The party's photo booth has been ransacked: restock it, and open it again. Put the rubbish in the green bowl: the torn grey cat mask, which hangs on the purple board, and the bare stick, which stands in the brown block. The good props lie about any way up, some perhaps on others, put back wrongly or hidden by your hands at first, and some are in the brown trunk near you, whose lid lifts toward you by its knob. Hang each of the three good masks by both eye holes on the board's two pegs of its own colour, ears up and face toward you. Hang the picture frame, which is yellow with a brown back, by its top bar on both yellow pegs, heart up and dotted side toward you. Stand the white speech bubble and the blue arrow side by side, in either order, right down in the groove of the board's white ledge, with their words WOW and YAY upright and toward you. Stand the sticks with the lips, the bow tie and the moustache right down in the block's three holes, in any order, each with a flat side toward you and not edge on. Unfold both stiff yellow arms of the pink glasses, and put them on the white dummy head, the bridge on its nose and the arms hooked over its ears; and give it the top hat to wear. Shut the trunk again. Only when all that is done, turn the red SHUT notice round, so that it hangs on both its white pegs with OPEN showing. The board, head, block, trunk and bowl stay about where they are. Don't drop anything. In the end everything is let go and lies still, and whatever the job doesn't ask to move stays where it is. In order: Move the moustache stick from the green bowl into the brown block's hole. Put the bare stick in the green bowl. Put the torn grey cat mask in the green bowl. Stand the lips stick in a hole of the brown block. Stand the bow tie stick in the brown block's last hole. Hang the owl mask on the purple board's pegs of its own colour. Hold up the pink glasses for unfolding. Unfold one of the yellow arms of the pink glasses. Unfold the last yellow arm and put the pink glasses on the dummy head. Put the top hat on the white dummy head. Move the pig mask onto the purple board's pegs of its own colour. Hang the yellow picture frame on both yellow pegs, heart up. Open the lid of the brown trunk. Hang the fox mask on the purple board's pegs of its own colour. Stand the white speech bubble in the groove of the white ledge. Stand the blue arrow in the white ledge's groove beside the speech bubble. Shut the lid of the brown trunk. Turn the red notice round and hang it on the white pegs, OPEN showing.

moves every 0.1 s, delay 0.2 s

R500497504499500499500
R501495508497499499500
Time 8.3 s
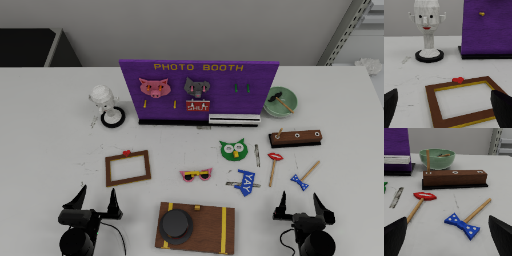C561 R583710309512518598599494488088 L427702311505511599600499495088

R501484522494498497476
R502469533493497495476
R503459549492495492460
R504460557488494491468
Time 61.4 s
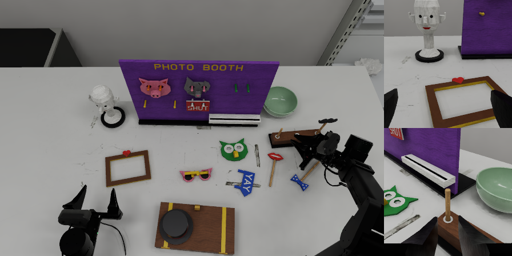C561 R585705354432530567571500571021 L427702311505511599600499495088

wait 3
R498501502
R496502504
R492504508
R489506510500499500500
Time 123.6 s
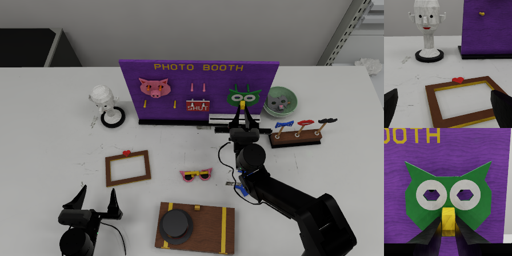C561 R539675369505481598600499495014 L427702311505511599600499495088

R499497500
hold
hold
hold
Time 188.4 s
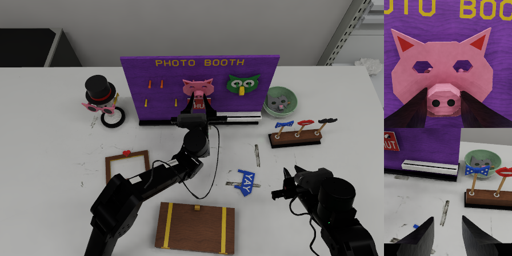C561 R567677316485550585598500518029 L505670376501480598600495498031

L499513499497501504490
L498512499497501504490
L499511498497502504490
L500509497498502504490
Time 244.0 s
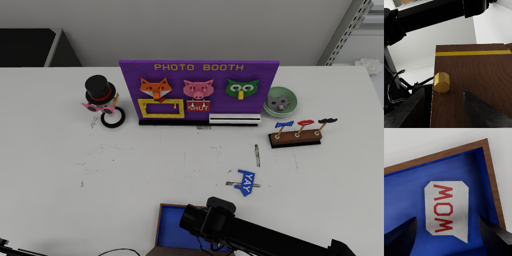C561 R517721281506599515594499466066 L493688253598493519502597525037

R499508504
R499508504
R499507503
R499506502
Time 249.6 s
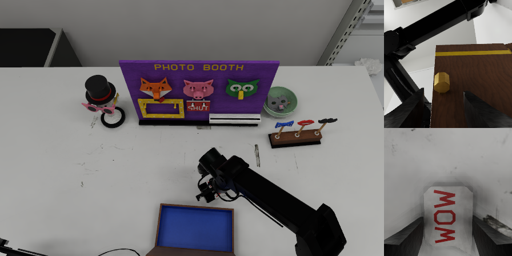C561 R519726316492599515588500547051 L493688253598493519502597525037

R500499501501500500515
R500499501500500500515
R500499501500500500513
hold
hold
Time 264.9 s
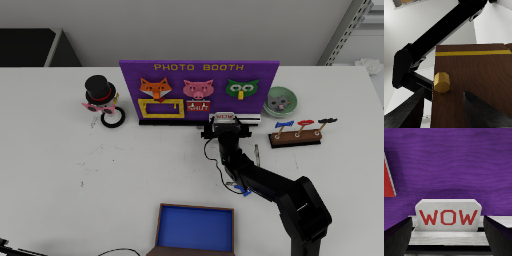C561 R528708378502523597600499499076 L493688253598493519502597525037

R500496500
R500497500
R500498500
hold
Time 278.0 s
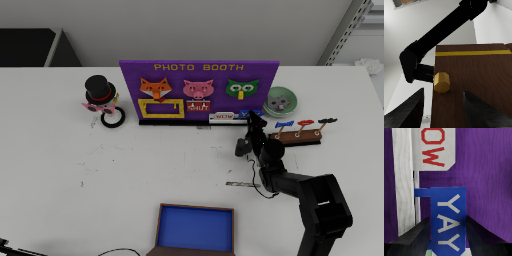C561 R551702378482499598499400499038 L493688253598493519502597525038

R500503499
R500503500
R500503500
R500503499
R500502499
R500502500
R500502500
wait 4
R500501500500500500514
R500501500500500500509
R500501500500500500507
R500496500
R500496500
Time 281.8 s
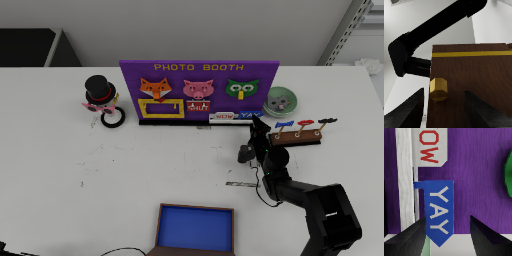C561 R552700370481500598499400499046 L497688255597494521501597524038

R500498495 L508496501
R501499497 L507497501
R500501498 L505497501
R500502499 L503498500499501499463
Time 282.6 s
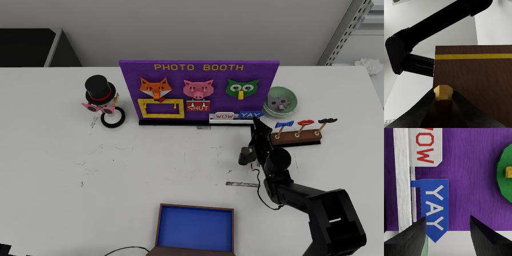C561 R552699368481500598499400500046 L501687256597493521502597524016

L500500500500500500485
hold
hold
hold
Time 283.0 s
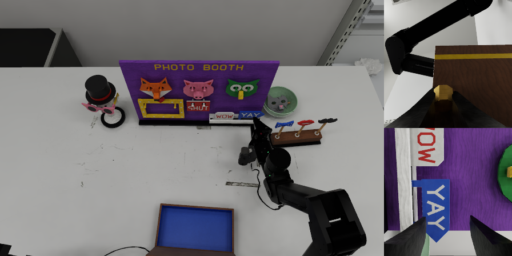C561 R552699368482500598499400500046 L501687256597493521502597524016

hold
L501499504496500500490
L501497508492500500490
L501496518482501501490
L502496526474501502490
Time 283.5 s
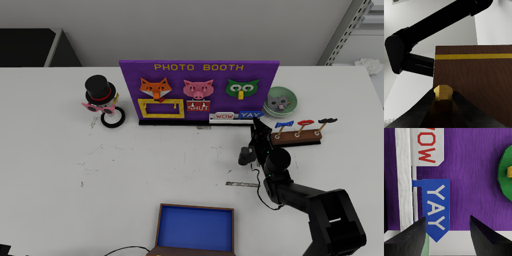C561 R552699368482500598499400500046 L501687256597493522502598522016

L503498533465501503490
L503501537461501503490
L503507538459501503490
L503511538459501503490
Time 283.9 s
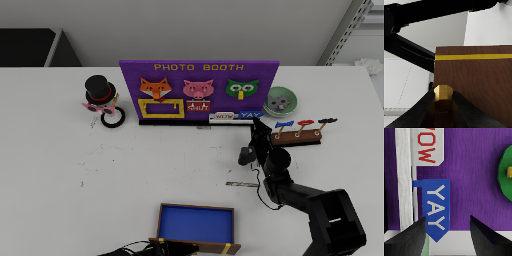C561 R552699368482500598499400500046 L502685267598503521500599488016

L502517535459501503490
L502520533459501503490
L502525530458501503490
L502529527458501503490
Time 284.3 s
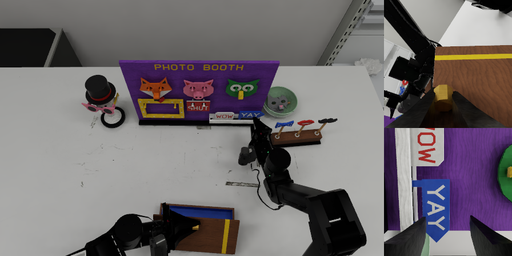C561 R552699368482500598499400500046 L504689282597517516496581441016

L502530521461501502490
L501530517463501502490
L501527512468501502490
L500525509472501502490
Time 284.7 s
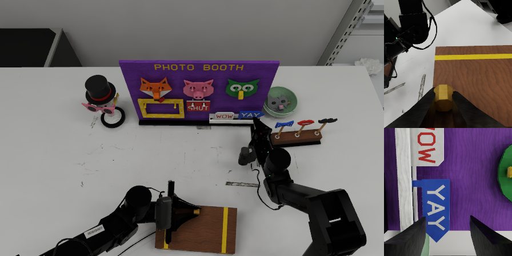C561 R552699368482500598499400500046 L504699291596525507494547412016

L500520506477501502490
L500517504480500501490
L500512502486500501490
L500508501490500500490
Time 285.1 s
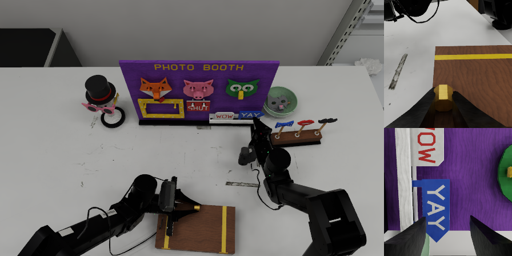C561 R552699368482500598499400500046 L505708296596529497493513401016

L500504500494500500490
L500501500496500500490
hold
hold
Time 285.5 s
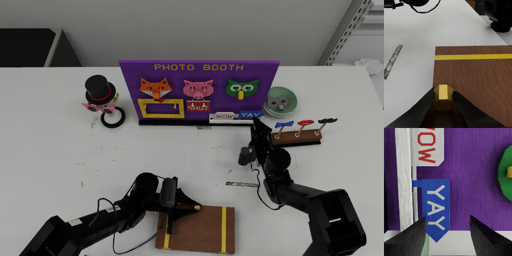C561 R552699368482500598499400500046 L505712296595529493493501400016

L500500500498500500523
L500500500498500500523
L499500499499501500518
L499502498
L499502498
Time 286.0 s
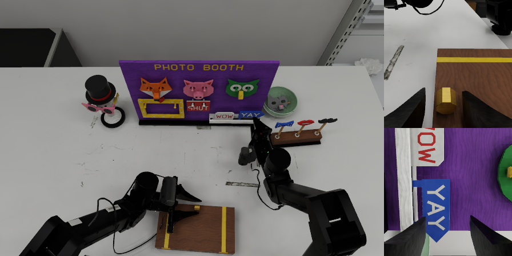C561 R552699368482500598499400500046 L505711297596529493493498400036

L500502499
hold
hold
hold
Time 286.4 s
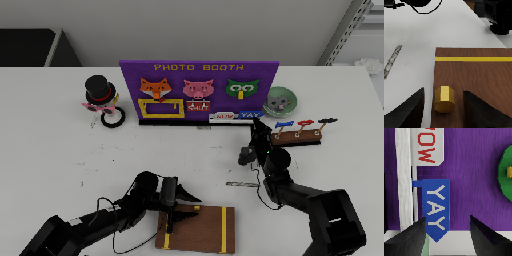C561 R552699368482500598499400500046 L505712296595529492493498400037

hold
hold
R493499500 L496499500
R485498501 L492498500
R467495502500500501510 L484495501
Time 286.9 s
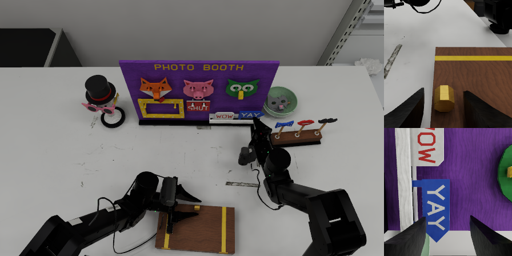C561 R552699368482500598499400500046 L505712296595529492492498400037

R455494503499500501510 L478492502
R444493504499500501518 L481493501
R440493505499501500512 L486495499
R443494504499501500513 L493497499
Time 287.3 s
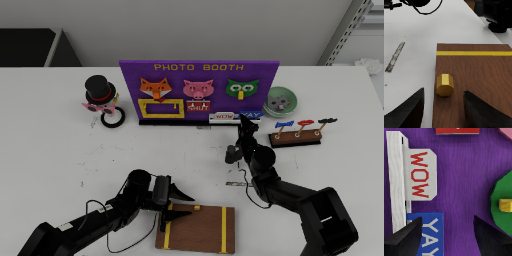C561 R538696369481500598500400500057 L499710297595529493493498400037

R448495503499501500508 L497498500
R464497503499501500505
R476499502 L500498500
R491501502 L500498500
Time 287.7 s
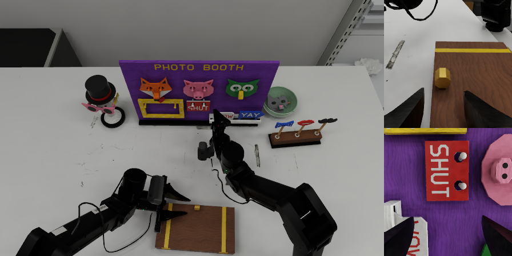C561 R516693371480500598500400500073 L496710297595529492492498400037

R497501501 L500498501
L500498501
hold
hold
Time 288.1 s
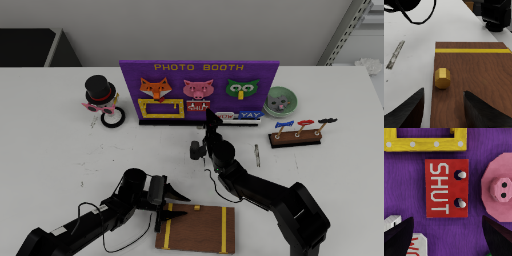C561 R512693371481501598500400500073 L496710297595529492492498400037

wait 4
R500500503
R499500506
R498501511499499500500
R498501515
R500502511
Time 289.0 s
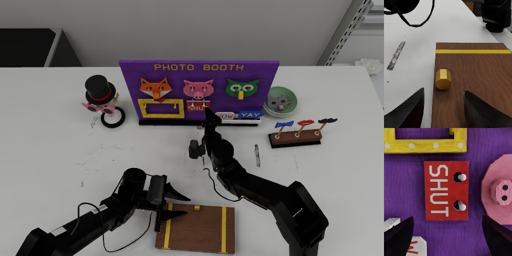C561 R511693372481500598500400500073 L496709297595529492492498400037

R499502509499499500500
R499501509
R499501510
R500502508499499500500
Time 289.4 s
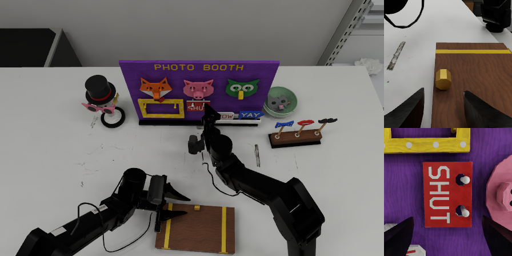C561 R511693376481501598500400501073 L496709297595529492492498400037

R499501507
R499500508
R499501507
R501502506
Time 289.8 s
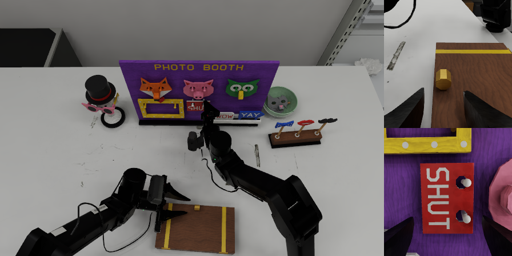C561 R510693379480502598500400502073 L496709297595529492492498400037

R501502504
R501501503500499500460
R500501502500499500460
R500500501500499500460
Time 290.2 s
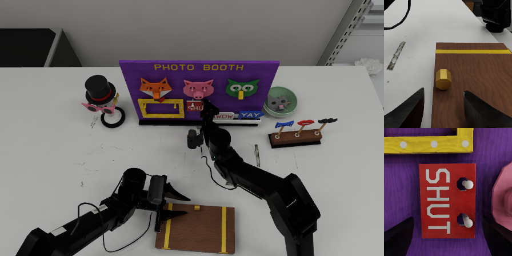C561 R510694381480502598500400502067 L496709297595529492492498400037

R501500501500500500460
R501500501499500500460
R501500501499500500460
hold
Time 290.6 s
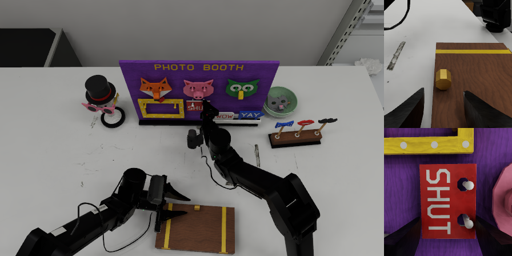C561 R510694381480502598500400502057 L496709297595529492492498400037

hold
hold
hold
R500500499
R500499499
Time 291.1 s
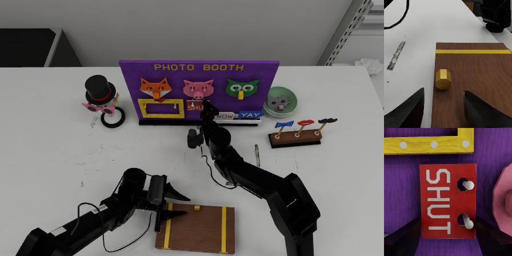C561 R510694381480503598500400503057 L496709297595529492492498400037

R500498495
R500497491
R499497484
R498498479
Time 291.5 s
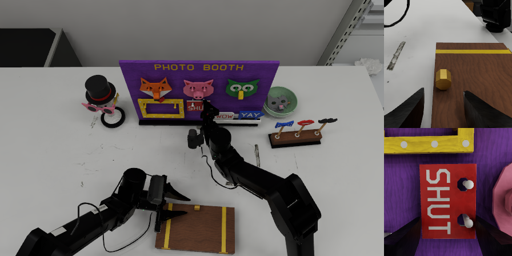C561 R510694381480503598500400504057 L496709297595529492492498400037

R497497472501497506490
R497497469500495511490
R496490464498488523490
R494485459496483533490
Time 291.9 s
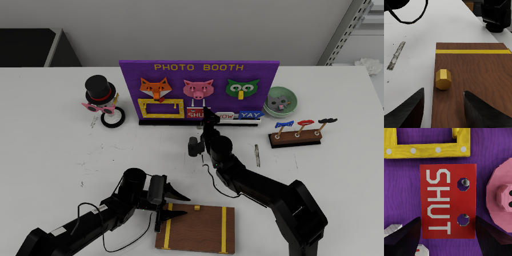C561 R510694373478504597503400505057 L496709297595529492492498400037

R491482456491477542490 L498492502497499498500
R491482455488474547490 L497485504495498495500
R492482454483472547490 L495468508489496490512
R492482453480470546490 L493456511484495486512
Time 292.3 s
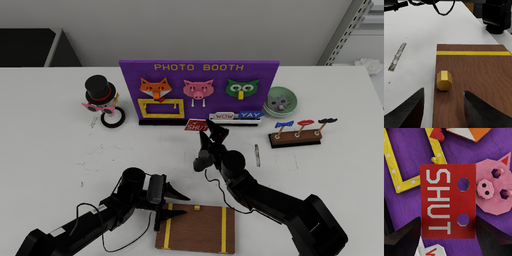C561 R509691360461500592534407514057 L496709297596528492493498400037

R492482451476469542490 L491444514480494482521
R492483450473468540490 L490440516478494481515
R493483449470467535490 L491437516477494481519
R493483448467465532490 L492438516477494481512
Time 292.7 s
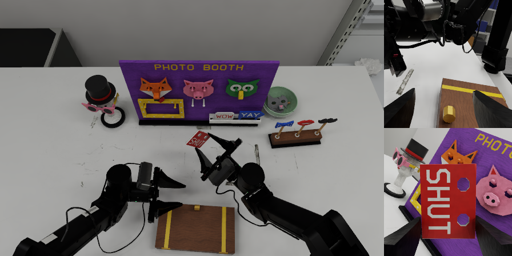C561 R506684340431490572566452557057 L493691302600508496498478402058

R493483447464464527490 L498449514480494484507
R494485446462463522490 L504458513483495487500
R495486450464466516490 L508476510489496492500
R496488454466469512490 L509488506494498496500
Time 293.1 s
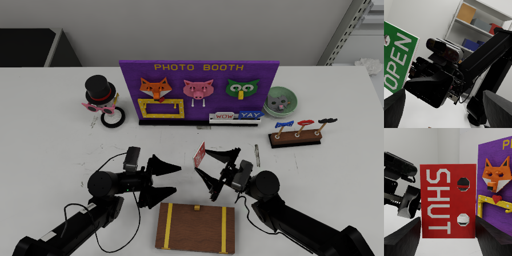C561 R504679324413484547548500588057 L491672307599489502497459409073

R497492466474477507490 L506497504497498498500
R499495476482484504490 L503500504
R500497487491492502490 L501501504
R500498493498496501490 L501501503
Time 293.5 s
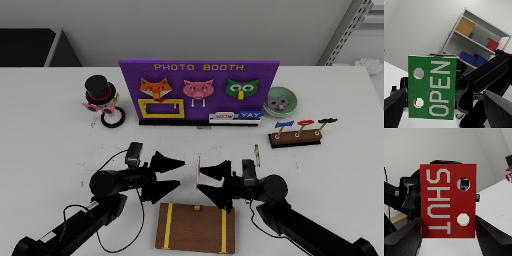C561 R502674308403482517507546588057 L494665308598482505496451413073

R500499496 L501501503
R500499497 L501501503
R500499498 L500502502
hold
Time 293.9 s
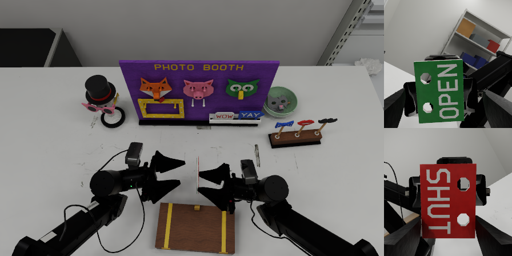C561 R502673305403482513502552585057 L494665309598482506496451413073

hold
hold
hold
hold
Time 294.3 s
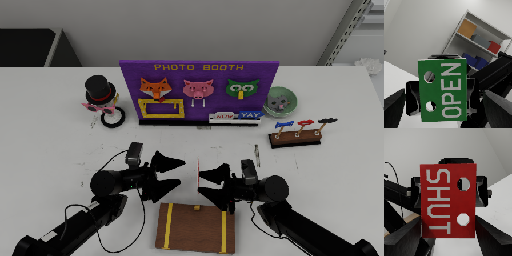C561 R502673305403482513502551586057 L494666309598482507497450414073

L503499500
L506499501
L511498501499500499500
L515498501
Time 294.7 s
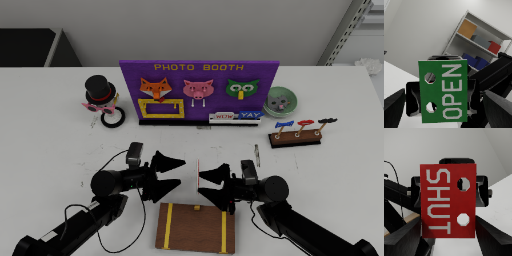C561 R502673305403482513502551586057 L494666309598482507497450413073

L510498501
L509499502
L509499502500500499500
L510498501
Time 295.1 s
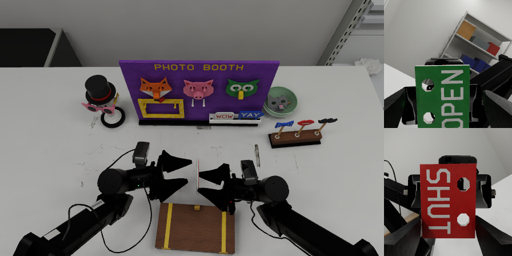C561 R502673305403482513502551586057 L498665309598481507496449414073

L507498500
L506497501
L507499501
L507499501
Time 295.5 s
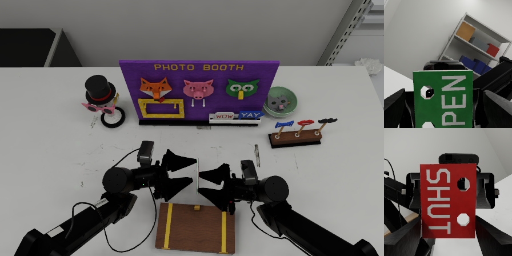C561 R502673305403482513502551586057 L502664310598480507495449414073

L506500501
L504500501
L502500500500499500460
L501500500500500500460
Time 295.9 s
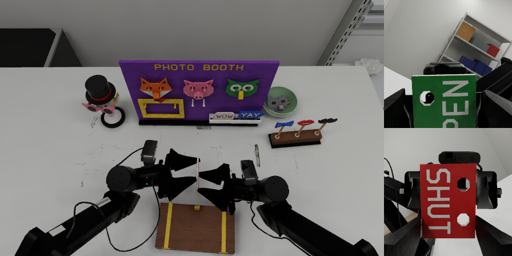C561 R502673305403482513502551586057 L504664310598480507495449414073

L501500500500500500460
L501500500500500500460
L500500500500500500460
L500500500500500500460
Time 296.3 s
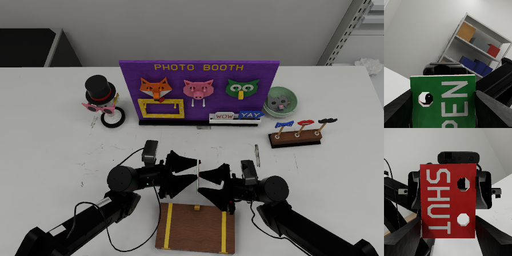C561 R502673305403482513502551586057 L504664310598480507495449414057

hold
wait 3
R500500500500500500516
R500500500500500500516
R509502499500500500514
